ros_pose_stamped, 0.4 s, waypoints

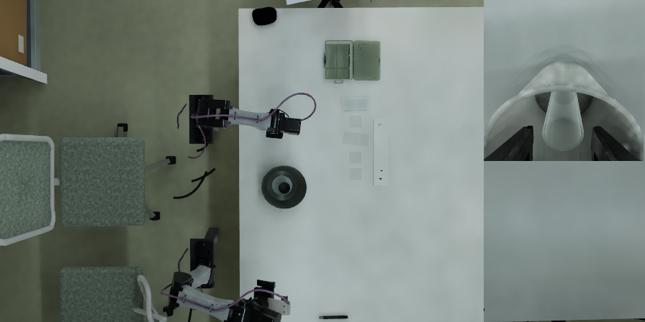R 272 -358 309, 47 0 -88, -2 -100 -1, 90. L 304 275 74, 11 -1 -99, -11 -99 0, 32. Camera 173 176 1987, -1 -2 -100, 100 0 -1
right_pose: {position: {x: 0.2725, y: -0.3576, z: 0.3093}, orientation: {x: -0.970, y: 0.014, z: -0.243, w: 0.004}}
right_gripper: {position: 0.0896}
left_pose: {position: {x: 0.3037, y: 0.2746, z: 0.0739}, orientation: {x: 0.997, y: -0.056, z: 0.053, w: 0.003}}
left_gripper: {position: 0.0318}

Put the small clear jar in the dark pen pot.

left_pose: {position: {x: 0.3071, y: 0.2742, z: 0.0662}, orientation: {x: 0.997, y: -0.055, z: 0.061, w: 0.004}}
left_gripper: {position: 0.0307}
